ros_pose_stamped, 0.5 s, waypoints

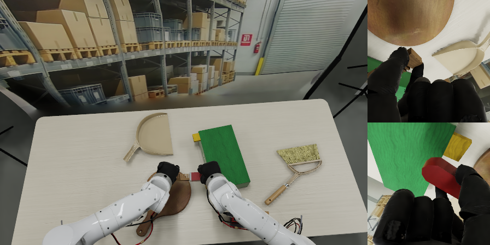R 469 -66 145, 4 30 -95, -100 7 -2, 30, tips 12 -114 204, 14 -158 198, -3 -123 128, 10 -123 116, 29 -121 107. L 474 93 150, -3 -24 -97, 100 -4 -3, 23, tips 1 129 219, -3 158 202, -14 122 126, 0 125 114, 14 123 106. Camera 61 51 1369, 49 -2 -87, -7 -100 -1
right_pose: {position: {x: 0.4692, y: -0.0657, z: 0.1453}, orientation: {x: -0.674, y: 0.723, z: 0.096, w: 0.121}}
right_gripper: {position: 0.0305}
right_thumb: {thumb_x: 0.0118, thumb_y: -0.1144, thumb_z: 0.2045}
right_index: {index_x: 0.0140, index_y: -0.1580, index_z: 0.1977}
right_middle: {middle_x: -0.0033, middle_y: -0.1230, middle_z: 0.1278}
right_ring: {ring_x: 0.0098, ring_y: -0.1231, ring_z: 0.1163}
right_little: {little_x: 0.0293, little_y: -0.1209, little_z: 0.1072}
left_pose: {position: {x: 0.4743, y: 0.0933, z: 0.1497}, orientation: {x: 0.714, y: 0.689, z: -0.098, w: 0.076}}
left_gripper: {position: 0.0229}
left_thumb: {thumb_x: 0.0008, thumb_y: 0.1288, thumb_z: 0.2187}
left_index: {index_x: -0.0030, index_y: 0.1580, index_z: 0.2024}
left_middle: {middle_x: -0.0139, middle_y: 0.1224, middle_z: 0.1257}
left_ring: {ring_x: -0.0003, ring_y: 0.1250, ring_z: 0.1142}
left_little: {little_x: 0.0142, little_y: 0.1232, little_z: 0.1056}

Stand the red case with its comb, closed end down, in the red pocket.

right_pose: {position: {x: 0.4707, y: -0.0439, z: 0.1457}, orientation: {x: -0.674, y: 0.723, z: 0.095, w: 0.121}}
right_gripper: {position: 0.0000}
right_thumb: {thumb_x: 0.0115, thumb_y: -0.1143, thumb_z: 0.2046}
right_index: {index_x: 0.0139, index_y: -0.1582, index_z: 0.1979}
left_pose: {position: {x: 0.4744, y: 0.0696, z: 0.1490}, orientation: {x: 0.713, y: 0.691, z: -0.096, w: 0.074}}
left_gripper: {position: 0.0000}
left_thumb: {thumb_x: 0.0004, thumb_y: 0.1289, thumb_z: 0.2188}
left_index: {index_x: -0.0030, index_y: 0.1581, index_z: 0.2024}
